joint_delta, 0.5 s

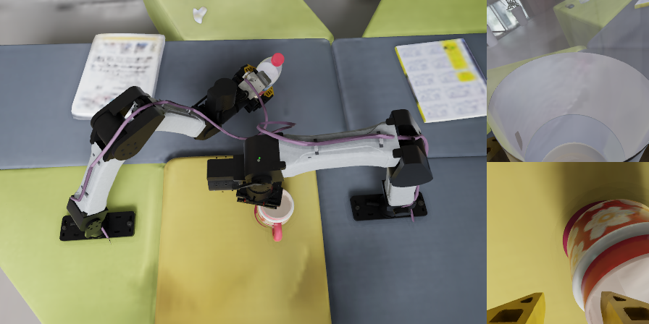R joints 88 111 99 -79 -1 103, 12 -39 141, -1 -1 -100, -26 -97 1, 35. L joints -53 132 75 48 -8 20, 383 -79 103, 69 -70 -17, -71 -61 -36, 66. Camera -191 0 885, 38 -1 -93, -7 -100 -2

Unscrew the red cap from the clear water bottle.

R453484580423510466501 L500500500500500500489
